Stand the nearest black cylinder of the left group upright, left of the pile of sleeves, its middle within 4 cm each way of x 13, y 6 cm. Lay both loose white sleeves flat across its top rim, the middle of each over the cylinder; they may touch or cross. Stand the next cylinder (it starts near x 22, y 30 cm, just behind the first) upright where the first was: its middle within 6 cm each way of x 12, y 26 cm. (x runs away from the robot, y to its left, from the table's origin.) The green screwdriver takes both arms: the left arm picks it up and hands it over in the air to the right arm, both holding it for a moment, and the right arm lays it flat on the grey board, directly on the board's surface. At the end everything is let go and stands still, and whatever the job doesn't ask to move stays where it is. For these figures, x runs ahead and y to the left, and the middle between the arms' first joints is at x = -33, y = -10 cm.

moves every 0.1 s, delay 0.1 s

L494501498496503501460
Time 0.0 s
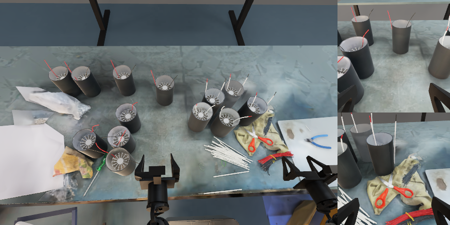C564 R620651281496537593600503503090e620638122 L495644280495531595600502504089e508640121

R501497502 L487503496492506502460
R501497502 L478502494489509503460
R500497501 L472500493488510505481
L474500493486511505500
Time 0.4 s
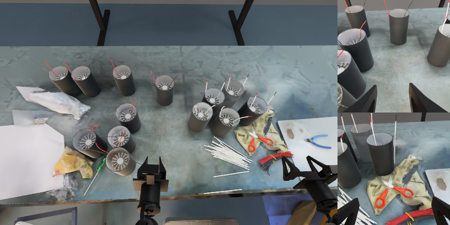C564 R620651281496537593600503503090e620638122 L491646277504542591600503495037e499639121

L474500493486512505500
L474499494486512504500
L472500493486512505500
L472501493486512505500e429474515
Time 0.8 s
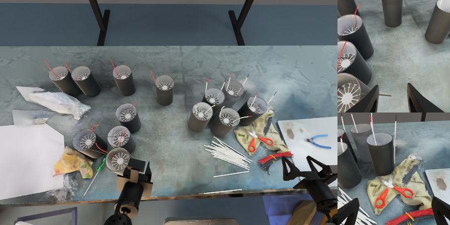C564 R620651281496537593600503503090e620638122 L483646274516559579597504478035e477635124

L473502493486511504500e430469515
L479502494489508503500e445474512
L478502494490508504500e449472512
L480502494490507504500
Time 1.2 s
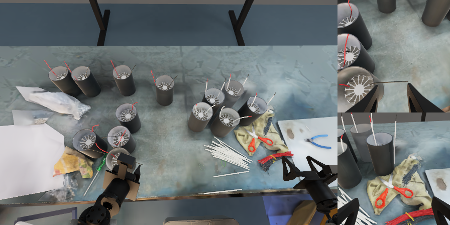C564 R620651281496537593600503503090e620638122 L476646272523570568594503465035e457628128

L483503495491506503500
L487501497494504502500
L490501498496502502500
L492502497496502501500e474478505
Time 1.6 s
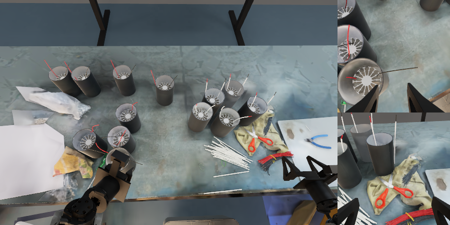C564 R620651281496537593600503503090e620638122 L471646270526576559591502458035e444619131

L491503496495503501500e471475506
L488502496495504503500
L489501497495504502500
L493501497496502501500
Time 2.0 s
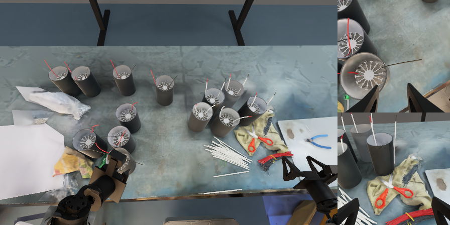C564 R620651281496537593600503503090e620638122 L468647269527580553589500454035e436612133

L494501499e486485503
L496500500e490489502
L498501499
L498500500
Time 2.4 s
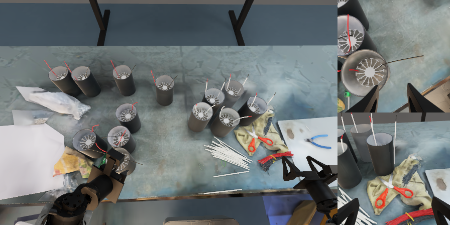C564 R620651281496537593600503503090e620638122 L467647268527581551588500453035e432608134

hold
L498501500
L498501500
hold
L498509505
L498519509
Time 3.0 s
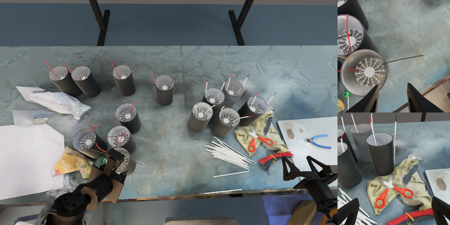C564 R620651281496537593600503503090e620638122 L467648268528582551588499453035e432608135

L498526513
L497523517e491495516
L498523518e490494518
L501523515
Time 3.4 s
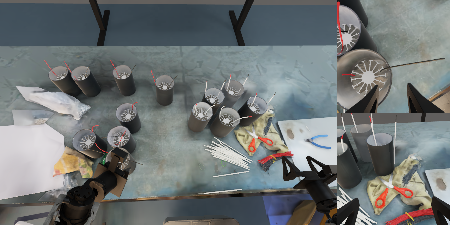C564 R620651281496537593600503503090e620638122 L467659272527582550588499453035e432610138

L501518514
L504514512
L503511508e496497510
L502509507e493493509
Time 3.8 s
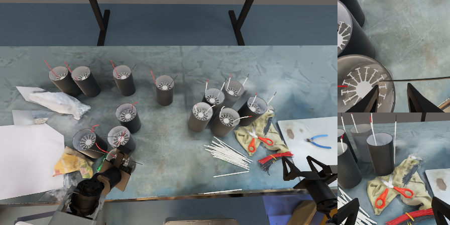C564 R620651281496537593600503503090e620638122 L468667276527582550588499453035e430610143

L501504503500501499464
L499501502500500500464
L503501499500500499479
L502501499500500499489
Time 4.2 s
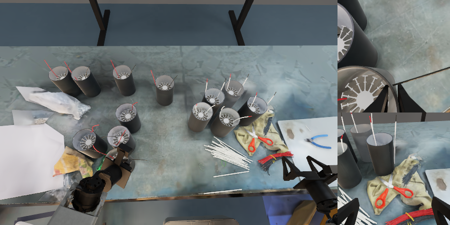C564 R620651281496537593600503503090e620638122 L467668278527581551588501452012e428608145

L502501499500500499489
L502501499500500499489
L502491498
L502481497
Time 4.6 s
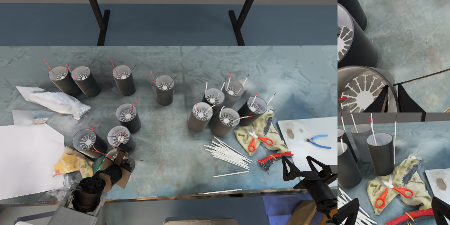C564 R620651281496537593600503503090e620638122 L467668278527581551588501453012e428608145

L502475495
L501468499e484479502
L500473505e485481505
L497482508503501502490
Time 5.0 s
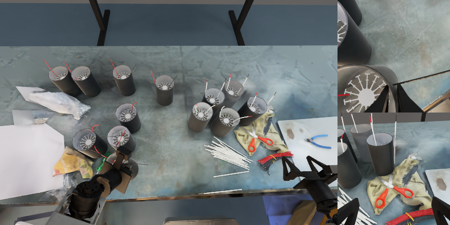C564 R620651281496537593600503503090e620638122 L469663273529583548588496453010e427605143

L495487510504500502490
L499490508503501500490
L499490508
L498490508503500501490
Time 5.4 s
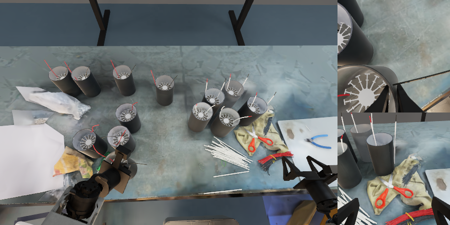C564 R620651281496537593600503503090e620638122 L468662274529583548588497453010e424603144

L498490507
L498492506
L500496503
hold
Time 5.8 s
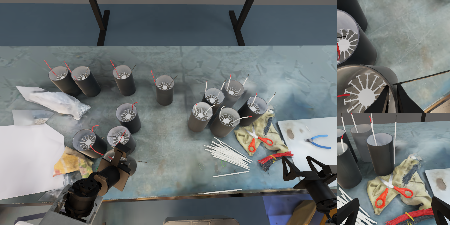C564 R620651281496537593600503503090e620638122 L468660276528582550588499453010e424602144

hold
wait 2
L508501496500505500490
L517500493500510500490
L527499491500516499490e480472517
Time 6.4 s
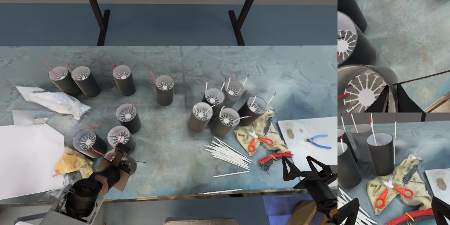C564 R620651281496537593600503503090e620638122 L469660275529582549587499450010e423601146

L530498492500518500490e479469523
Re508500500 L529496494501520500490
Re509500500 L527493498501520500490
L527493501502519500490
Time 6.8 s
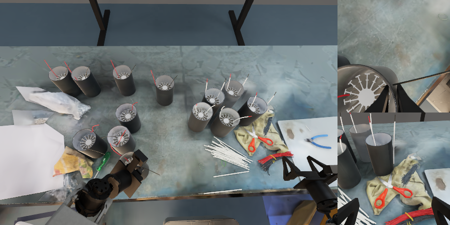C564 R620651281497537593600503502090e621638122 L482661270542582538570497429010e417592153

L527494501502518500490
L527494502502518500490
L526495502502518500490
L527495503502519499490
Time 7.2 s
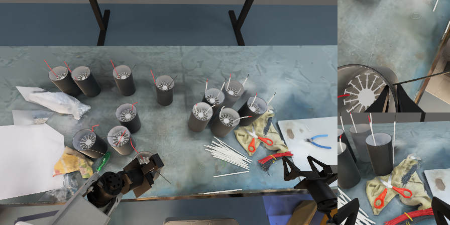C564 R620651281496537593600503503090e622638122 L493661268550582526549498413010e416591161

L528494504502519498490
L530494504501518498490
L530495503501518499490
Re507500500 L529495504501518499490
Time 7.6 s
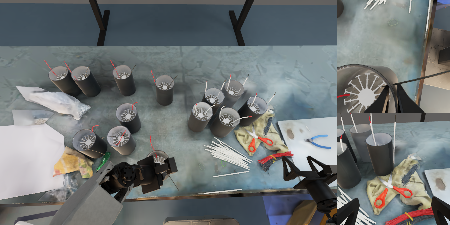C564 R620651281496537593600503503090e622638122 L504661267555582511523498403010e418595169

Re507500500 L530495504501518498490
L530495505501518498490
L530496505501518498490
L529501505501514498490
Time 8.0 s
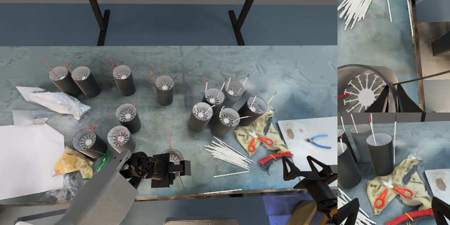C564 R620651281496537593600503503090e624638122 L514660266556583496496499400010e423602179

L528506505500510498490
L518510503500505498490
L510511500
L504510499
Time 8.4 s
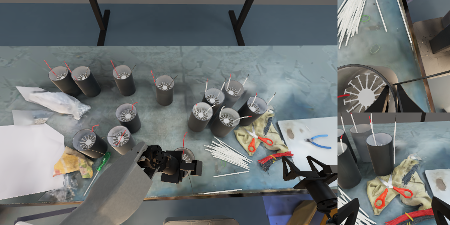C564 R620651281496537593600503503090e624638122 L522663268556582490483500401010e428607185

L501510499
L502510498
L504509497
L505508497
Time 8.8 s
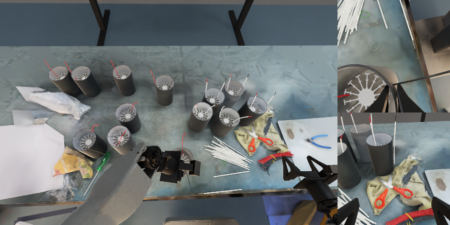C564 R620651281496537593600503503090e624638122 L521666269556582491483500401010e429608185

L504508497
L504508497499499499526
L505507497499499499526
L505506496498499499522
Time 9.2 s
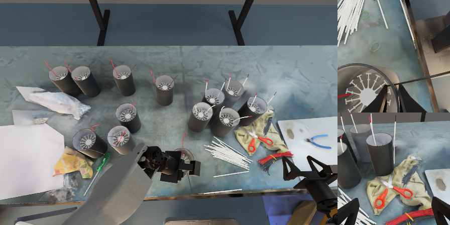C564 R620651281496537593600503503090e624638122 L521667269556582491483501401022e429608185

L503506495498500499505
L502506495
L502506495
L501505495
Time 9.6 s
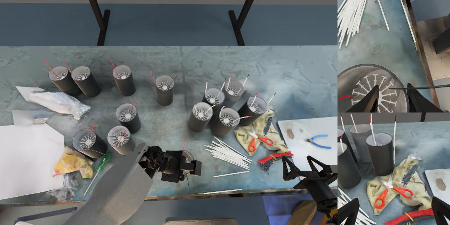C564 R620651281496537593600503503090e624638122 L522667269557582492483502402035e429609185

R497503500498496498460 L497489497
R494506499497491496460 L495474498
R490510498495486494460 L486465504499496500500
R490513497494485493468 L478465509500493501500
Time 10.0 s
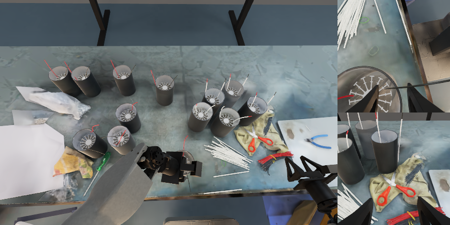C564 R618652280490539591599501511047e629638122 L522662268558581490484500401035e428607185

R494509498496490494484 L483479506500495501500
R494509498496490494500 L480495506500491501500
R490512498494486493500 L476504509500485500500
R486515497493482493500 L468506508498482500500
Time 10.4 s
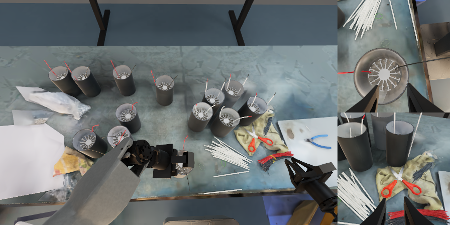C564 R614655279478546586596495528022e642637125 L514654273558581499496502400035e423601182

R492513498494483491500 L462506509498482501500
R494513499494484490500 L464504510499481500500e491492479
R489513498494483491500 L466504509499481500500e493494479
R490513498494483492500 L468505507498480500500
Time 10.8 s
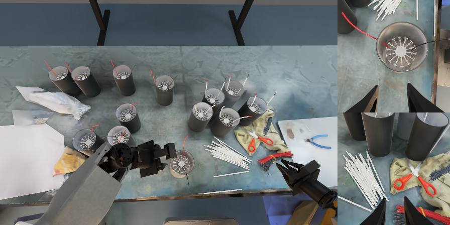C564 R607661276461557573583488554022e660634134 L499653279557581517526503403035e420597174

R492512499494483491500 L469505506497481500500
R493513499494483491500 L469504506497481500500
R492512500494483491500 L468501509499481500500
R494512501495484491500 L469502508499481500500
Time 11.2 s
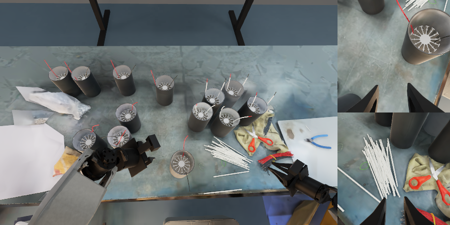C564 R602665274452566558569486571022e672631144 L488653283552581529548501412035e418596168

R493511501495484492500 L470505506498481500500
R494511501495484492500 L471504507498481500500
R494511502495484491500 L472503508498481499500
R495510503495484491500 L473503508498481499500
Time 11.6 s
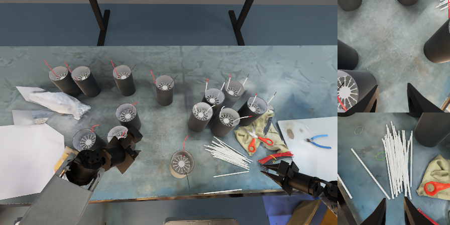C564 R597671272447575540548487587022e682627158 L475652288541581542570501429035e419597162

R494509504495484491500 L472503509499481499500e506509491
R494508505495484492500 L478503507499484499500e503505494
R493508505496484492500 L481502505498487499500
R493508505496484492500 L489500503499493500500
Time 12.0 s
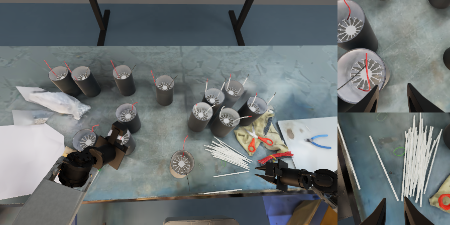C564 R593676270448583521524491597022e687624173 L464653291530581550586500449035e421601159

R493508505496485492500 L498500501
R497503507498491495500 L503503498e490485503
R498502508499493496500 L501502498e487480505
R497504504498492496500 L498499500
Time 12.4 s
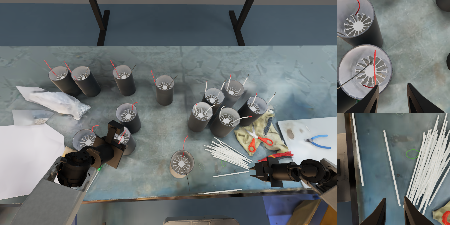C564 R590678270453588507505494600022e686622185 L463654291528582550588499453035e421601159

R495508499496491496500 L496494505
R496504503498493497500 Le491484505
R496502505499494497500 L502504498e488480505
R494504503498493497500 L500502497
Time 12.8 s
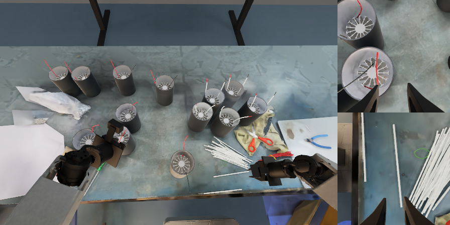C564 R589681269458591499494499600022e686621191 L463653292528582551588499452035e419597160

R493505501498493497500 L496495503
R496502503499497498500 L500498501e493487504
R498499503 L502502498e493487503
L500502498
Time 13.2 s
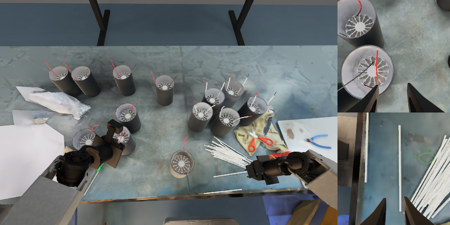C564 R587682269461592494486501599022e684621195 L462653292528582551588500452035e417593161

L499498502
hold
hold
hold
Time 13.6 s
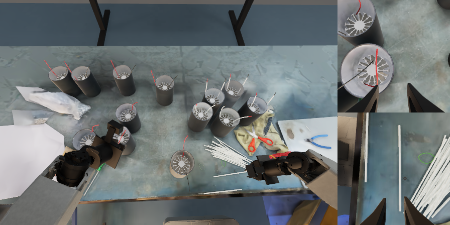C564 R587682269461592494487501599022e684621195 L462653292527582551588500452035e416592162

hold
hold
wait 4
R496508501
R492516503
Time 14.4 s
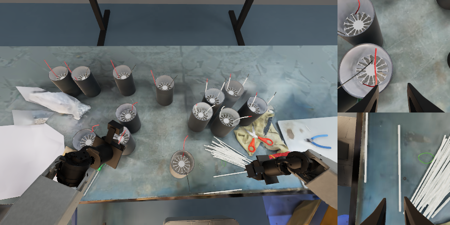C564 R587683269461592494487501599022e683622195 L462653292528582550588500453035e415591162

R487521503501499500500
R484523502
R485521502
R487520504500499501500
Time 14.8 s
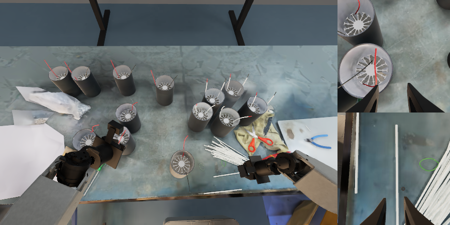C564 R583691270462592494486501599022e678625196 L462653292528582550588500453035e415591162

R489517502
R490516501
R494512500
R497510499
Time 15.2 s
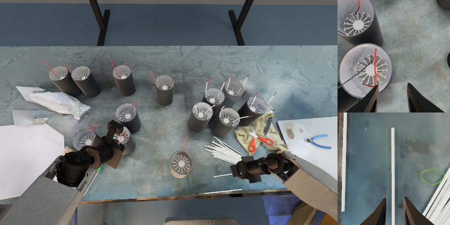C564 R579697271461592493486501599022e674628197 L462653292528582550588500453035e415591162

R500507499
R500507500
R499506500500500500488
R499506500500500500488
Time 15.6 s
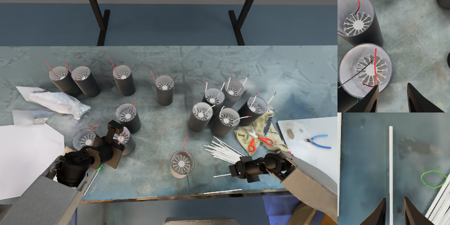C564 R579699271461592493485501599019e673629197 L462653292528582550588500453035e415591162

R499506502502500500484
R499505504503501500491
R499505505504501500500
R500505506505501500500
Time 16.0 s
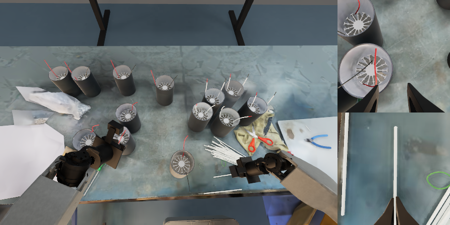C564 R579699270461592490484504599002e672629197 L462653292528582550588500453035e415591162

R500504505504501500500
R500492504503501500514
R500481504503501500500
R500472501
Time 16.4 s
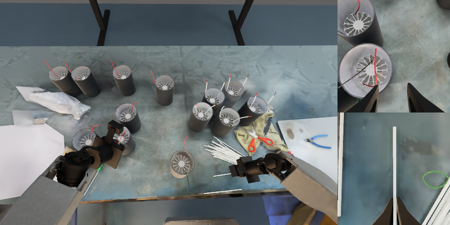C564 R579698271461592493485502599009e673629197 L462653292528582550588500453035e415591162

R501469500501500500492
R504481502501500499491
R503492501
R501499500500500500505
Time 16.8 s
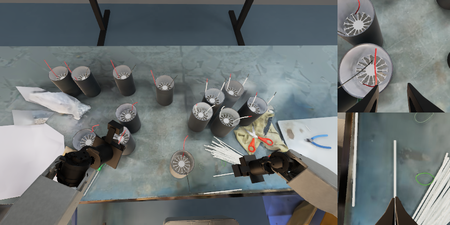C564 R578689271461592494485500599001e675627197 L462653292528582550588500453035e415591162

R501501498500500500505
R501501498500500500505
R501501498500500500505
R501501499500500500505
R500500500500500500505
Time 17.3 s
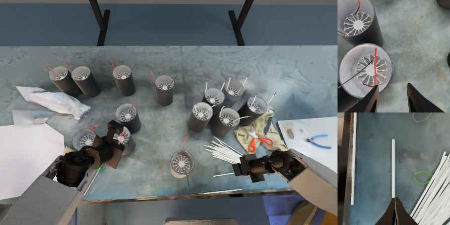C564 R578689271461592494485500599001e675627198 L462653292528582550588500453035e415591162

R500500500500500500505
R500500500500500500505
R498509499500500500521
R497516499500500500521
R496516497499500500512
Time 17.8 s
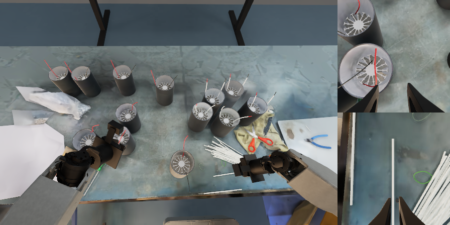C564 R579690271461592495485500599015e675627197 L462653292528582550588500453035e415591162

R495514497
R493510499
R493508500
R496507500
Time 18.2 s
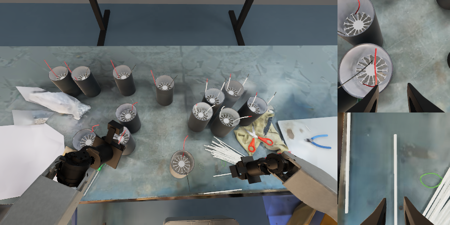C564 R578695270462592494486501599021e673629197 L462653292528582550588500453035e415591162

R497506500
R498506501
R498506501
R498506500
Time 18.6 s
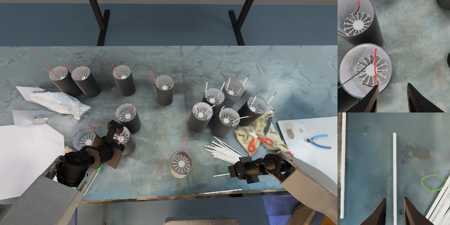C564 R578698271462592494486501599022e672629197 L462653292528582550588500453035e415591162

R497505499
R498504499
R498502500
R498502500
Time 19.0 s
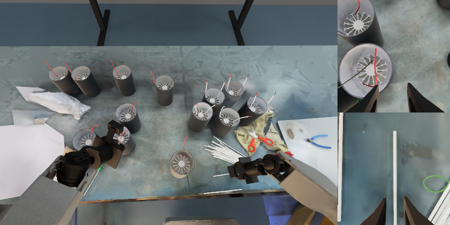C564 R578699270462592494486501599022e672630196 L462653292528582550588500453035e415591162

R498502500
R498502500
R498502500
R498502500
R498502500
R498502500
R498502500
R498502500
R498502500
R498502500
R498502500
R498502500501500501478
R498502500501500501478
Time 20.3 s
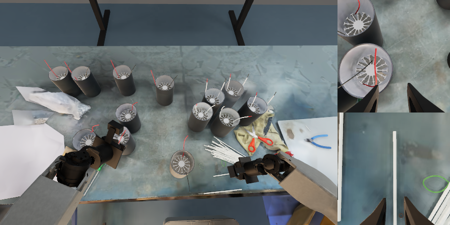C564 R578699270461592493485502599016e672630196 L462653292528582550588500453035e415591162

R498502502502500500491
R499502502
R499502502
R499502503
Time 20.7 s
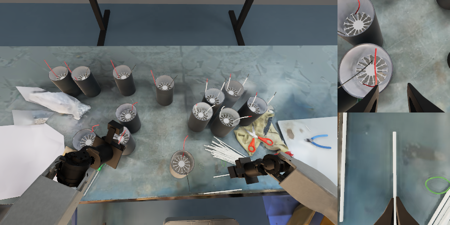C564 R578699270461592492485502599003e672630196 L462653292528582550588500453035e415591162

R499490503501500500509
R499478502
R500470502
R500466502
R503478505
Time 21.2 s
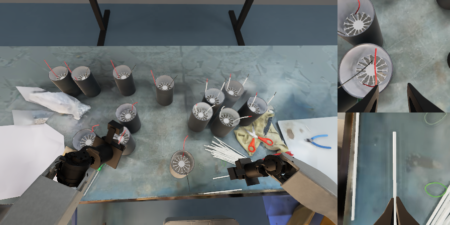C564 R575693268461592492484502599003e672629197 L462653292528582550588500453035e415591162

R503490504
R501496501
R501498500
R501498499
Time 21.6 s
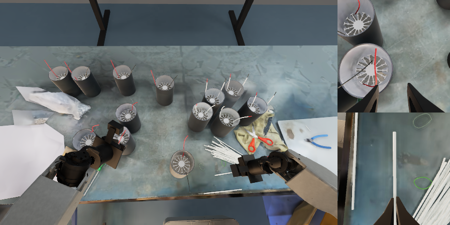C564 R576688271461592494485500599003e674628198 L462653292528582550588500453035e415591162

hold
hold
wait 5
R490488502
R481476504
